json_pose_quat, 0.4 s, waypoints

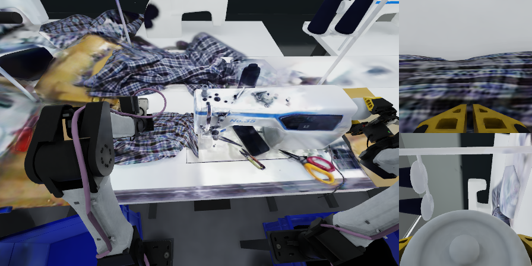R 395 -524 178, 99 12 9, 9 0 -100, 81. L 492 280 20, 70 -1 -71, -2 -100 0, 5. Camera 20 83 596, 56 -5 -82, -6 -100 3
{"right": {"position": [0.395, -0.524, 0.178], "rotation": [0.550, -0.506, 0.447, -0.491], "gripper": 0.081}, "left": {"position": [0.492, 0.280, 0.020], "rotation": [0.002, 0.925, -0.008, 0.380], "gripper": 0.005}}

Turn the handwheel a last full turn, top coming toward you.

{"right": {"position": [0.387, -0.523, 0.161], "rotation": [0.524, -0.528, 0.497, -0.447], "gripper": 0.094}}
